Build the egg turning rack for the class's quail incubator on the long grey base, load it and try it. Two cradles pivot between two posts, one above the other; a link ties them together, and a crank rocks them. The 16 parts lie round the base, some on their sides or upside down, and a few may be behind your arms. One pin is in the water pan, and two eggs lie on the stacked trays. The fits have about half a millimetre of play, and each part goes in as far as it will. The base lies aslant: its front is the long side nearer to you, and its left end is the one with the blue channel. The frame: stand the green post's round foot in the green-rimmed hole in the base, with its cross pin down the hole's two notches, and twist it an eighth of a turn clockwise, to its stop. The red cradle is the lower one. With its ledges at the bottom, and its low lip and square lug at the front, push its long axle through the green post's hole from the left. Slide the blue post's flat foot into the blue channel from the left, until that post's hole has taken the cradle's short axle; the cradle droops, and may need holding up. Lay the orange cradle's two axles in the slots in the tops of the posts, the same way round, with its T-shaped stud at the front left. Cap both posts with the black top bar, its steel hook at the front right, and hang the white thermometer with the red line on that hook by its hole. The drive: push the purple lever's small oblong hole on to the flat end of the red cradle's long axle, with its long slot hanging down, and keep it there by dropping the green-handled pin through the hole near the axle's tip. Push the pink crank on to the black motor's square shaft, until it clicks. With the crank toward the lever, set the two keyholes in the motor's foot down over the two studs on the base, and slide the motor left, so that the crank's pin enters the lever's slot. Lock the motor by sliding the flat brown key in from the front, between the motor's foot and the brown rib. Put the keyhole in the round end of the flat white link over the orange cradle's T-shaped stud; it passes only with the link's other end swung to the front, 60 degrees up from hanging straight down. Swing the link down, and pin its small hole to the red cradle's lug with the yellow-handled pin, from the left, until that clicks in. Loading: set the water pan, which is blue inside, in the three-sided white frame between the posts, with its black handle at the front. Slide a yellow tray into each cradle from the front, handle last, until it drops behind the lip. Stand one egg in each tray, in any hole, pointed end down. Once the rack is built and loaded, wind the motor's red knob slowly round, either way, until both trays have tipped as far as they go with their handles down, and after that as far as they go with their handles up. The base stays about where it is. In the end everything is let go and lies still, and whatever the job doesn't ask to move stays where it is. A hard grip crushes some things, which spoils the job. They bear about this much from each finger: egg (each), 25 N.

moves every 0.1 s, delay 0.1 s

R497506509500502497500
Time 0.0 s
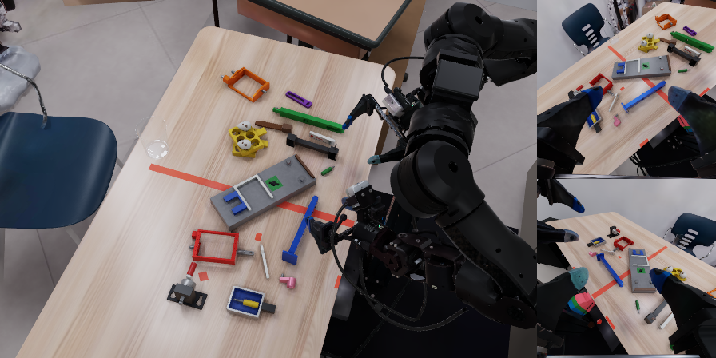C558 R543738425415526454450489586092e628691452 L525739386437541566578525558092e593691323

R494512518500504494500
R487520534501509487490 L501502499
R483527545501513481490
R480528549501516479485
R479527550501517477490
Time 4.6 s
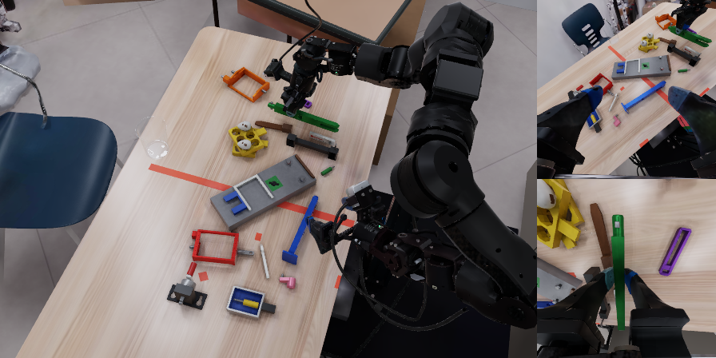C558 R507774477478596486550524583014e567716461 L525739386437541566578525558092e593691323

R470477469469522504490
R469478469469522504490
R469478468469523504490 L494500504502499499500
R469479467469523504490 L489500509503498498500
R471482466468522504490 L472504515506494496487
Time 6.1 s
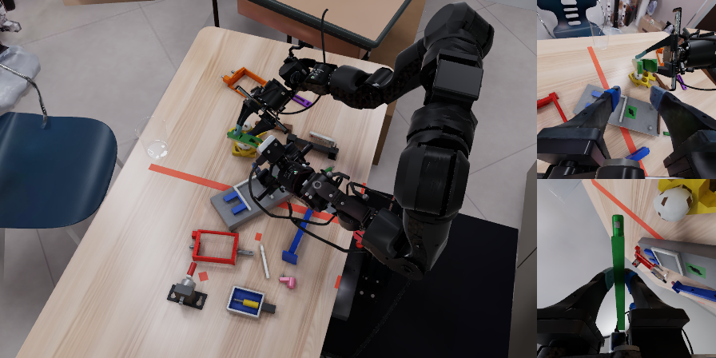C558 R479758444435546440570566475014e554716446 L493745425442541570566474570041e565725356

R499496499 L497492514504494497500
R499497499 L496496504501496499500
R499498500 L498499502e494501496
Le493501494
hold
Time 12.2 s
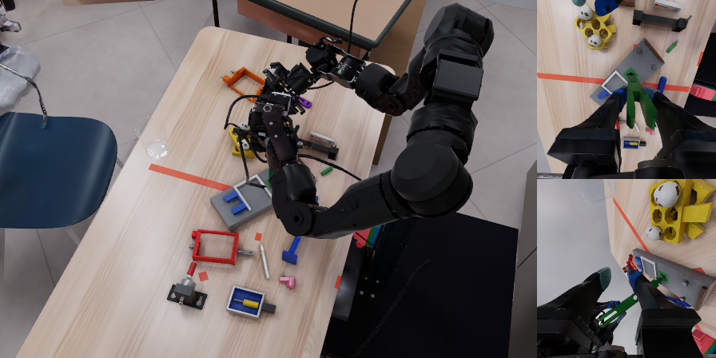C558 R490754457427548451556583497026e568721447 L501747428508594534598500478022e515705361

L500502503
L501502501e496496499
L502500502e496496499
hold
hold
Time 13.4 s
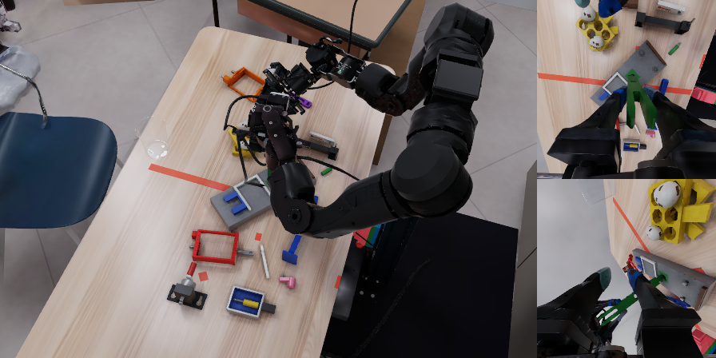C558 R490754457427548451556583497026e568721447 L500748429507594535598501480022e514704361

L502508501e495494498
L500500500
L500500500
hold
L501502500
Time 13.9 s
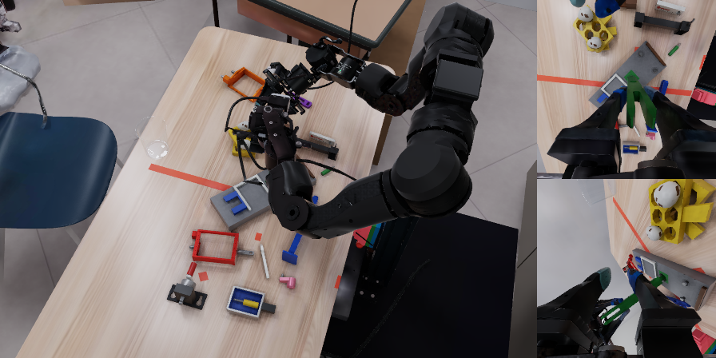C558 R490754457427548451556583497026e568721447 L501750429507593535598500479022e513702360

hold
L500499498
L500497497501500501490
L500498497
hold
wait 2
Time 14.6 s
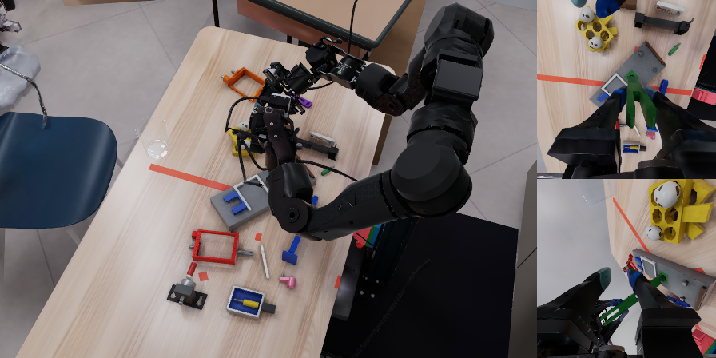C558 R490754457427548451556583497026e568721447 L501749429507593536598501479022e513703359

L500504500
L501507500499500500490
L501508499
L500508499
L500508500
L501507500
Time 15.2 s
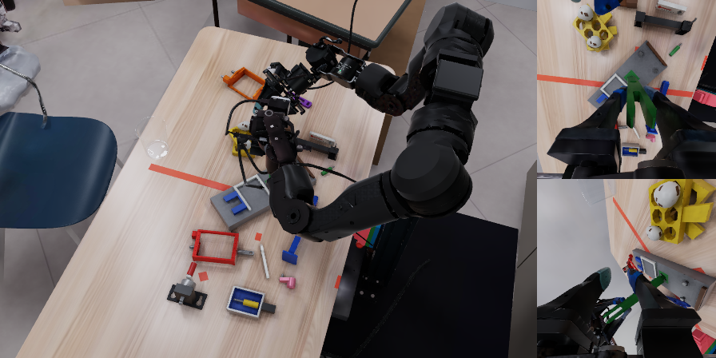C558 R490754457427548451556583497026e568721447 L501751429507593536598501480022e514703359

L501508500
L501509500
L501508499
L500504499
L500503499
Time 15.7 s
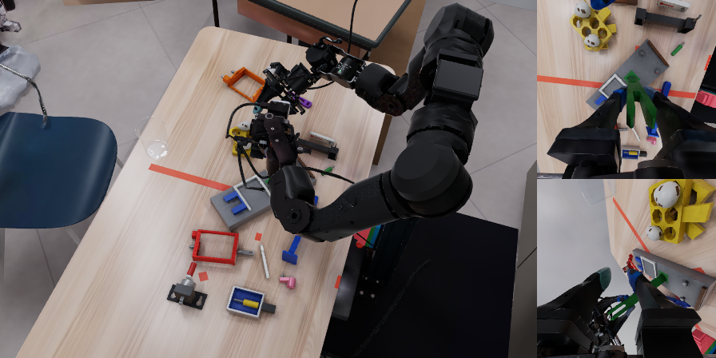C558 R490754457427548451556583497026e568721447 L501754429507593536598501480022e514704360

L500503499
L500503499
L500503499
L500503499
L500503499
L500502499
L500500500500500500490
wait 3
L500500500499505500490
L499499500499510500490
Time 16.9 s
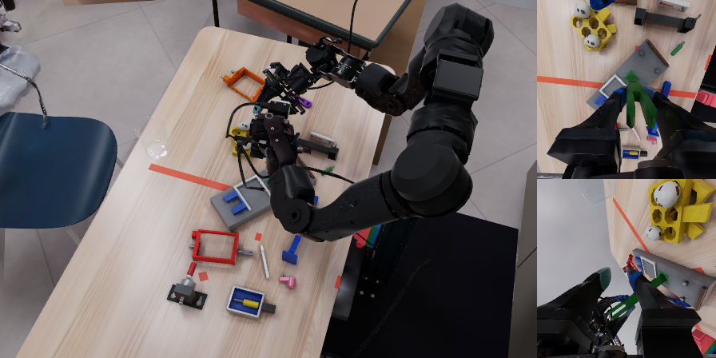C558 R490754457427548451556583497026e568721447 L501754429507593536598501478022e514704360

L500500500499507500490
hold
hold
hold
L500500500500500500514
L500500500500500500514
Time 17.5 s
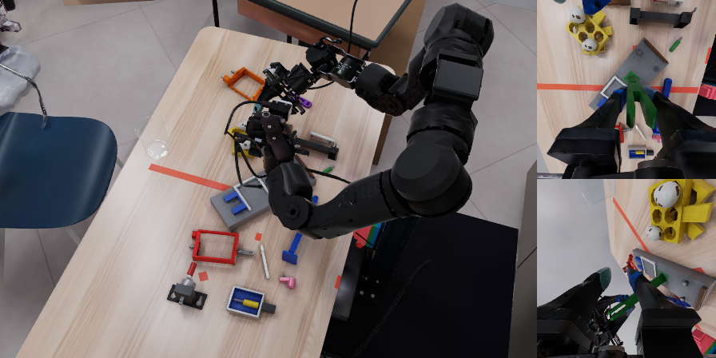C558 R490754457427548451556583497026e568721447 L501754429510593535596500471023e513703361

L500500500500500500511
hold
hold
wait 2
R501497497504495501500 L499491497
R502494495508489501500 L498483494
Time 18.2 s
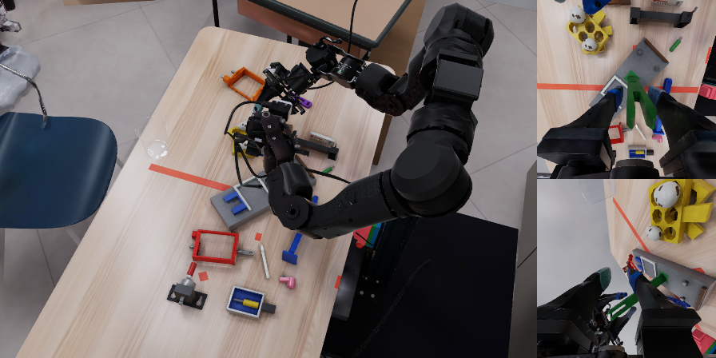C558 R490754457428548451556583499026e568721448 L501753428510594534596500471034e514703358

R503493491513479503500 L500478484505497498500
R502493488517472506500 L502478474509493497500
R502493486519469508500 L514491460513489496500
R504494484519468509500 L528501454518487496500
R503493486519468510507e494489521 L531507455515491497500e535493432
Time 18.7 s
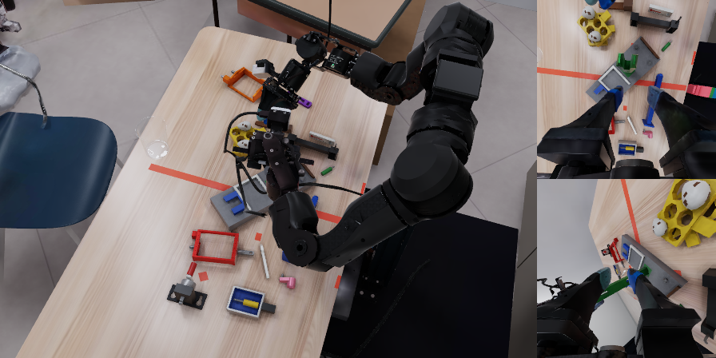C558 R493752451447558438539582543026e566719454 L503746416508587549599500483034e516702343

R503493488520468511507e495488522 L529505463512495498500e531484448
R504495489522468511506 L520501476507497500500
R504495488521468510500 L514501482
R503492488521468511500 L505497494
R503492489522469511500e494488515 L501498497
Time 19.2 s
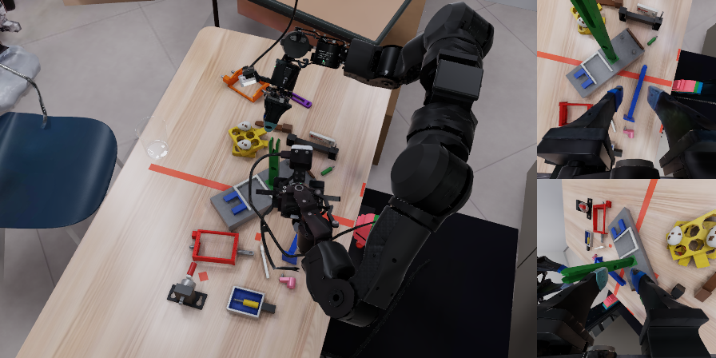C558 R496751444472573438488561578034e562714461 L514748402505579561600500491034e528698322

R505492488522468509505e493486517
R507492489523467508505
R507492489522466506505
R508492489521466504500
R507493490522467503500
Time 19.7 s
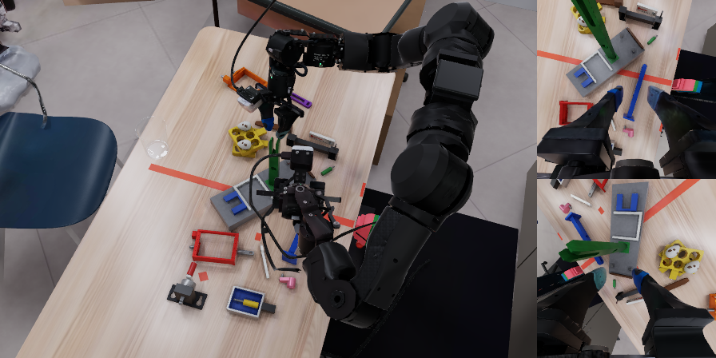C558 R501749439492592460436526573040e558709465 L514747402505579561600500491034e529697321

R507493491523466503500
R501494485518470506500
R496495480513474509500
R495497477502482507500e487488499
R495498477494489504500e491487503 Le497495499
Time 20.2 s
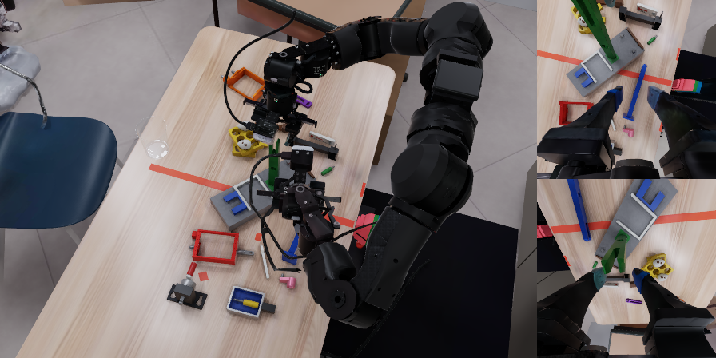C558 R502747432496599487407501536040e550701468 L514747402505579561600500491034e529697321

R496498492497495502500 Le497495499
hold
hold
R498499501
hold
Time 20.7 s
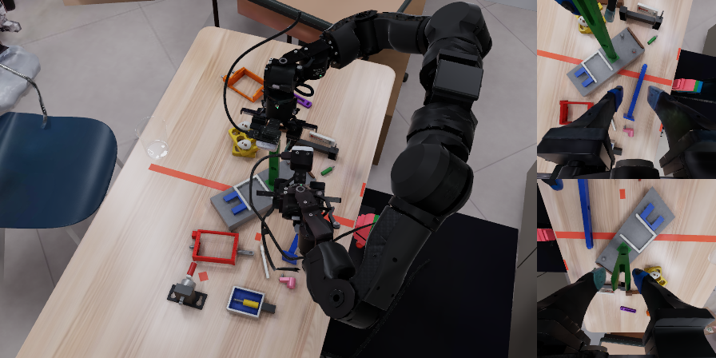C558 R501747428495598482404500529040e548698468 L514747401505579561600501491034e528696321

hold
hold
hold
R500508499
R500516499
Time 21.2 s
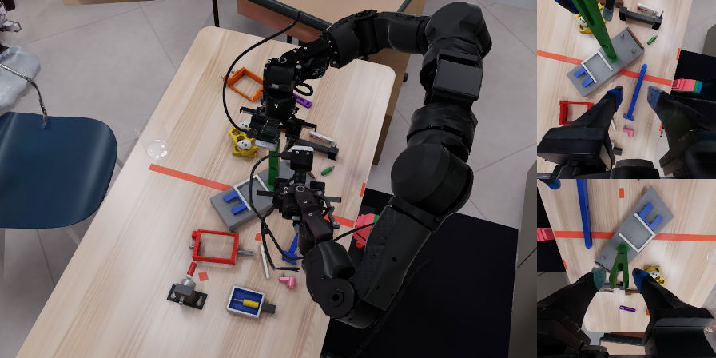C558 R500747428494598482404499529040e548698468 L514747402505579561600501491034e528696321

R501521499
R502521496e497501496
R502512496500499499460e497498499
R500503501501499499460
R498499500501500500475
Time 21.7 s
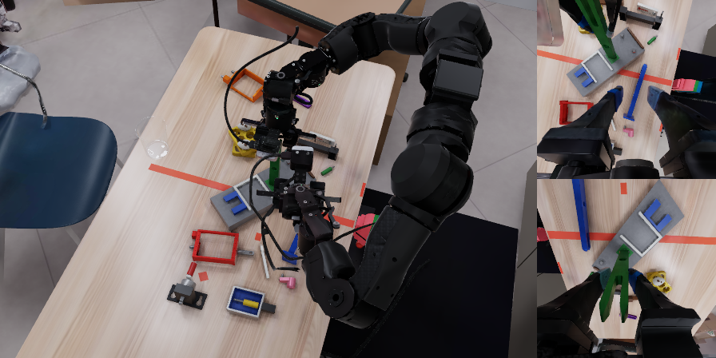C558 R501755428495598483404500528022e547699467 L514747401505579561600501491034e528696321

R501500499500500500479
R501499499500500500479
R501500499500500500479
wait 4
R500501501500506500490
R500501502500513500490
R499501501500517500490
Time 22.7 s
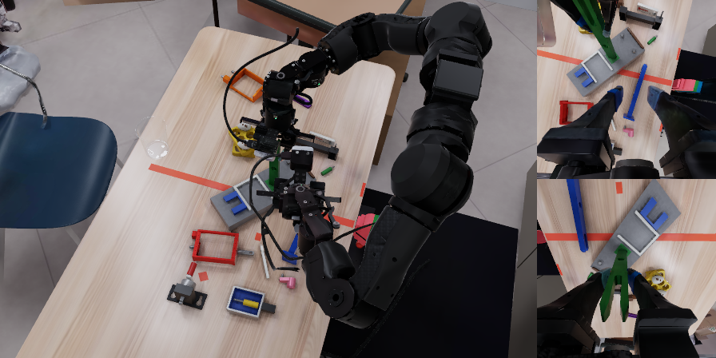C558 R500755427493598484407500536022e548699467 L514747401505579561600501491034e528696321

R499501501500519500490
R499501501500519500490
R500500501500519501490
R500500500500519501490
R500500498499519500490
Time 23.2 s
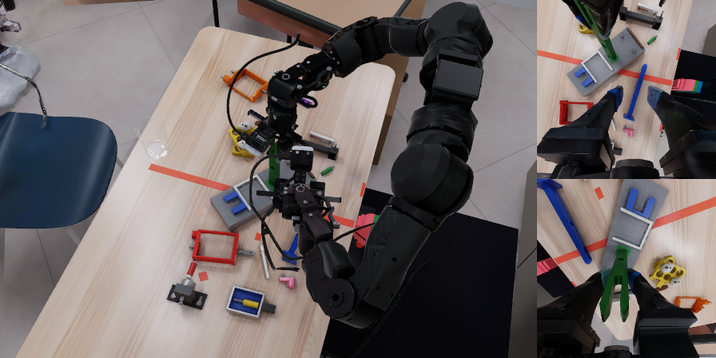C558 R500755427489598487423500563022e549701466 L514747401505579561600501491034e528696321

R499500499499519500490
R499500500500518500490
R500501499500516500490
R500501500500514500490
R500500500500507500490
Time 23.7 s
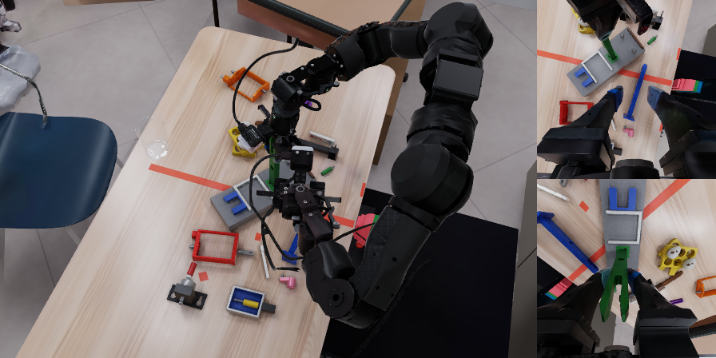C558 R500755428485598491447500585022e551703466 L514747401505579561600501491034e528696321

hold
R500500500500500500490
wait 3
R500500500500500500514 L491505499499496499500
R501500500499500499514 L483510497498491498500
R500500499499500500511 L471517493496480498500
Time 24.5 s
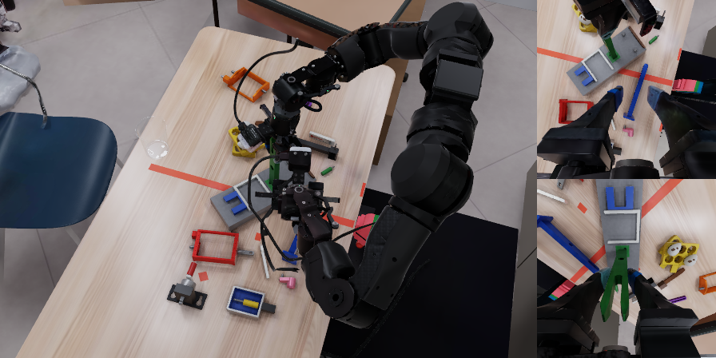C558 R501754427486599491449501586033e551704465 L511749401503580561600499497034e528697321

L464521490495471497500
L462524486493466495493
Re497495503 L463524484493464495493
Re497494503 L464523484493464495493
R499499502 L464523483493464495500
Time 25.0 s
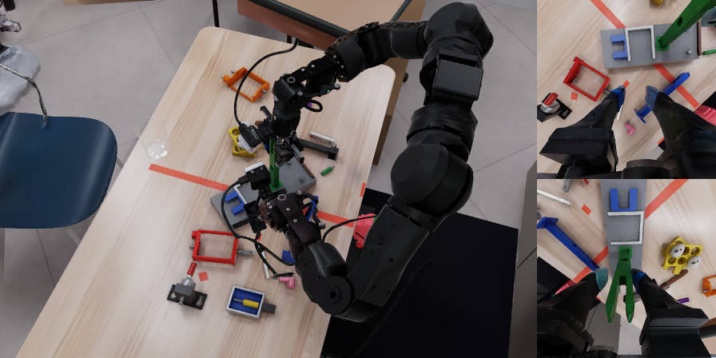C558 R501755426486598490449501586034e551703466 L491760394475586544583496555027e528702327

R500490504 L463523483493463496495
R501481505501500500500 L462522482493463496500e497520528
R502480505496500507500 L461523481493464495494e495519533
R503483503491499514500 L461524479493463495495
R510494504491498523500 L467522480494470496500
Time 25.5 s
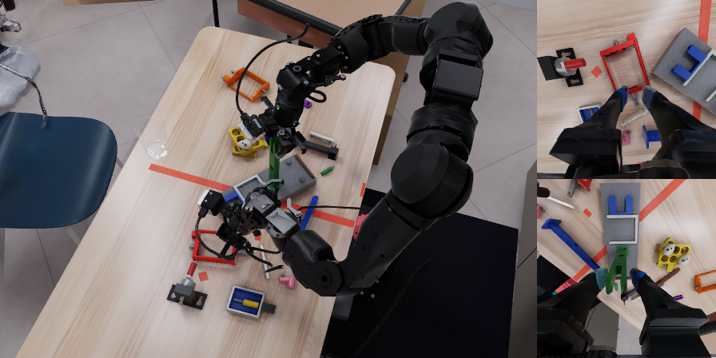C558 R501748429478597487449500586034e554701470 L473770385463592514537501593019e526709338

R512501502492496531500 L471517483496478498500
R520512497493495527500 L480512487498487499500
R524519492494494522500 L488508492499494499500
R525526482496492521496 L496505498
R523529478498492521500 L500502501
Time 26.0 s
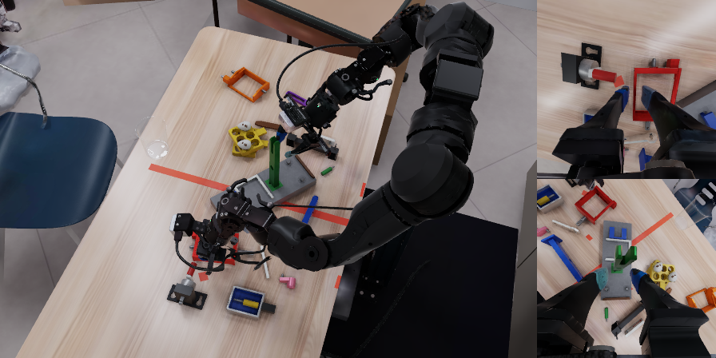C558 R506751428432568472446479582033e577704477 L461776378464593498510506599018e521710349

R518524475499489524500e525518484 L501501502
R513518474501487528500e521521479 L501501502
R509512478499487528500 L501500502
R506510482499487527500 L501500502
R504508487501489527495 L501501502e503504504
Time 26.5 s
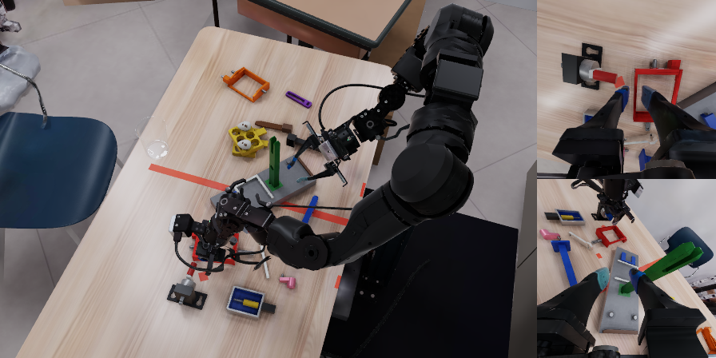C558 R510756417416529455446453570031e586711470 L461776378464593498509506599018e521710349

R506509487501489527495e498520471 Le503504504
R501505491503493526500e496519469 L502502501
R495503497504499524500 L501502499
R494500496504499517500 L500500499
R494501494503499510500
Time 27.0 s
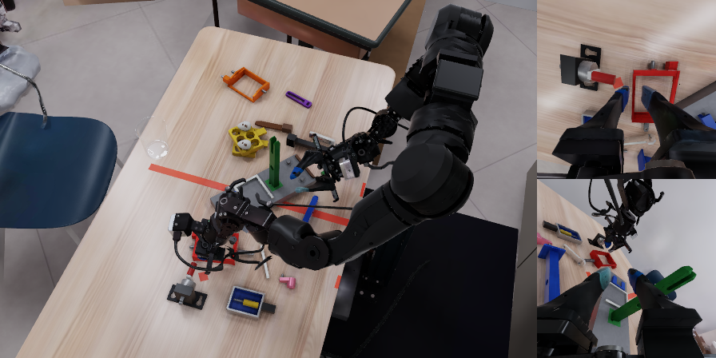C558 R511757411418491444466429561027e583719458 L461776379463593499509505599018e522711350

R495498498501500506500e496504489
R498499499e500502494
hold
R502501498
R501500498
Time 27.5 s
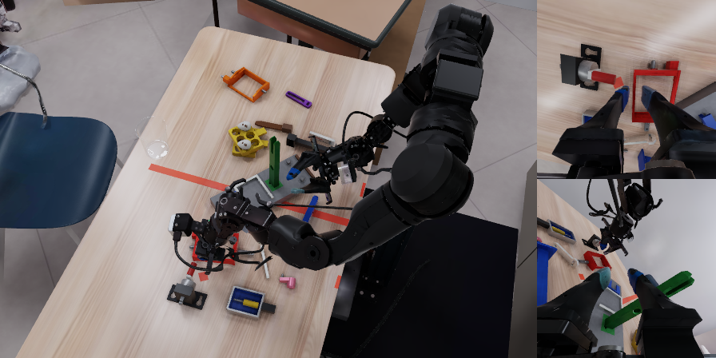C558 R509756410418486444472425560027e581721454 L461776378464593499509505599018e522711350

R501500498
hold
hold
hold
hold
hold
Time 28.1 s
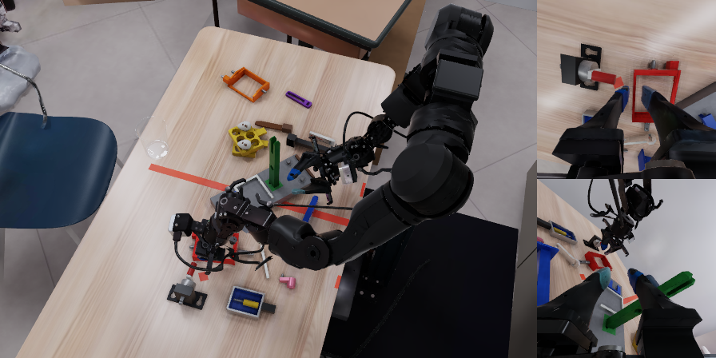C558 R509756410418486444471425560027e581721454 L461776378464593499509505599018e522711351

L499506500
L498511501500501499500
L497514499
L494512498
L495510498
L496509498
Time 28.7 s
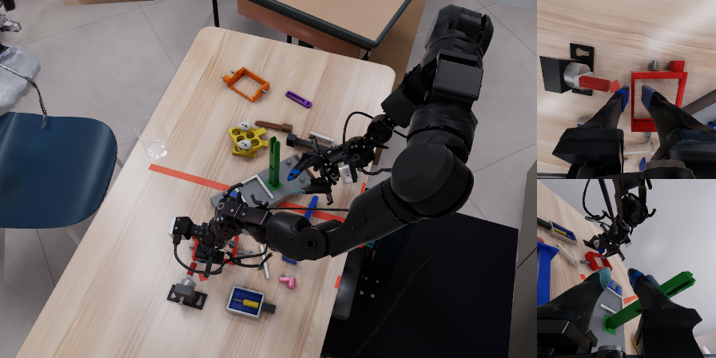C558 R509756410418486444471425560027e581721454 L460782379465594499512505599018e521711355

L496504498501498500483
L498501498500498499483
L498499499500499500495
L498499500
hold
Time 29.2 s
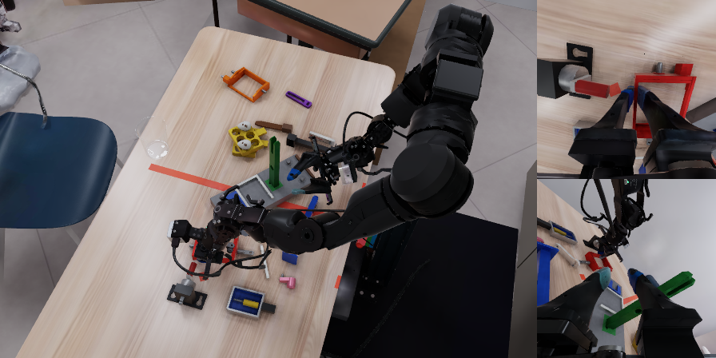C558 R509756410418486444471425560027e581721454 L460784379466594499510505599004e520710358

hold
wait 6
R503501499500499500500 L501495499
R505502499500499499500 L503491498499500499497
R504503500 L510489502511497493497
R502502500 L517489507523493487497
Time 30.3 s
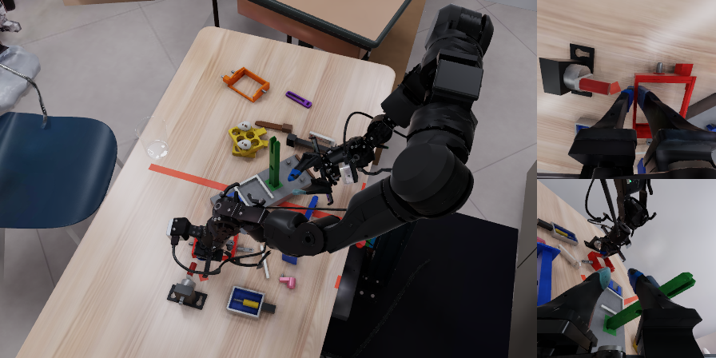C558 R509756410419486443471425560027e581721454 L460781380468595502509501600004e521711356

R502501500 L521489512529490486497
R502501500e508502494 L523489518531489486497
R502502500e508502492 L527488523532489487497
L527487523532487489497
L526488522528488492497
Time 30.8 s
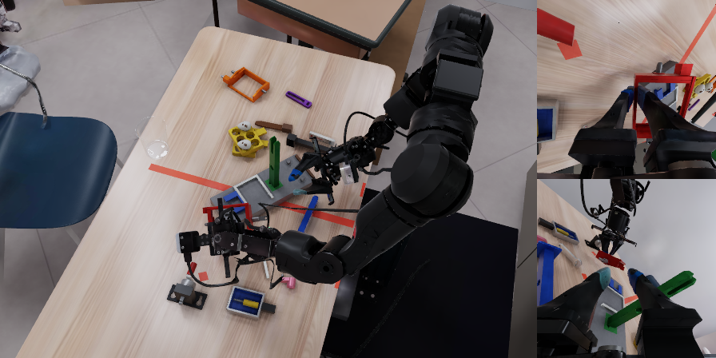C558 R510757410419487443470426560027e583721452 L473774391485583554481444581004e529715347

L525489521525489495497e536520505
L518489517517492497497e531517511
L514490515512495498497
Re505502494 L505492506505498500497
Re504502494 L502496502
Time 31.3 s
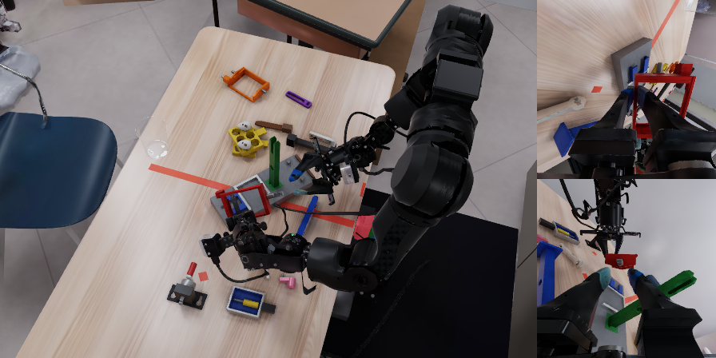C558 R510757409419487442470425559027e583722452 L481770398482567572469427560004e540721348

hold
hold
hold
R492498495
R484498490499500500500
R480496487
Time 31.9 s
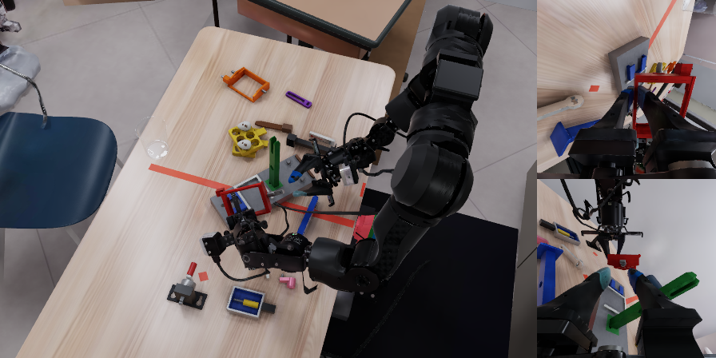C558 R509757408419487443470426560027e583722450 L481769399482567572469427560004e541721348

R480497488
R488499494501500500473
R496500497500499500473
R500501500501499500488
R500502500501500499491
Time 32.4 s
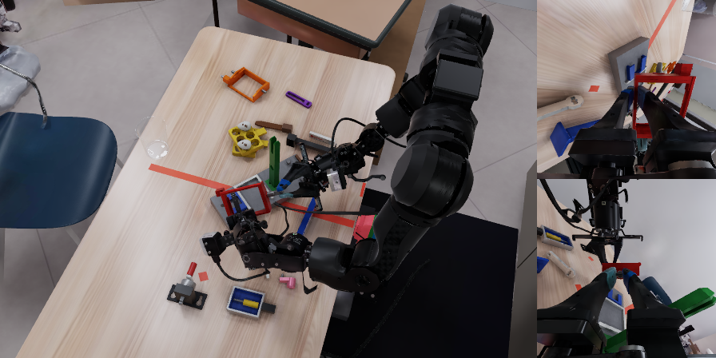C558 R503755405419485444471427561010e579723447 L481769399481567572469427560004e541721348

R499501500501500500491
R499501500501500499491
hold
hold
hold
hold
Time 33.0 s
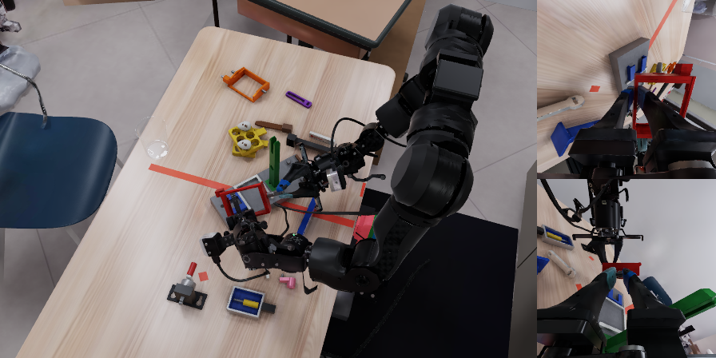C558 R502756404419486444470427561010e579723447 L481769398481567572468427560004e541721348

L500500500500500500514
L500500500500500500514
L501494492500500500510
R501498499 L502490484e510503499
L503482481496505503500e509502496
L504476484495509505500
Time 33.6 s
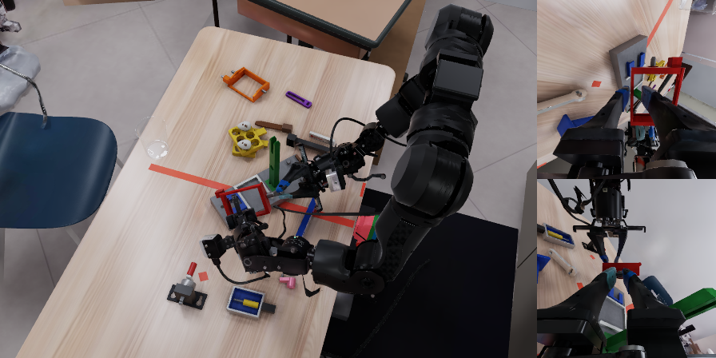C558 R502756405418488443469427560010e579723447 L482766395483567572470427561017e542721347

L506474495490521511505
L506478501485529516505
Re502501494 L506476509486533517506
Re503501494 L506477508485533517500
L506479507485533518505
